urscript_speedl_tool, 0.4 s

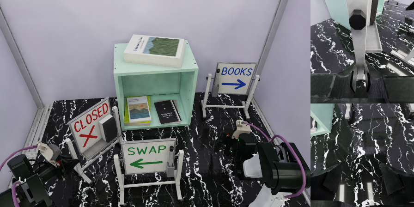R 316 871 670, -6 34 94, 99 16 0, 87. L -307 800 533, 67 8 74, 74 -1 -67, 15. Camera 926, 0 68 73, 100 0 0

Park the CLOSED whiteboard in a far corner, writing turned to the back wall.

speedl(in_tool([0.000, 0.000, 0.000, 0.00, 0.00, 0.00]), a=5) # right
rq_move(0) # right
speedl(in_tool([0.002, -0.054, 0.006, 0.47, 0.01, -0.04]), a=5) # left
rq_move(255) # left
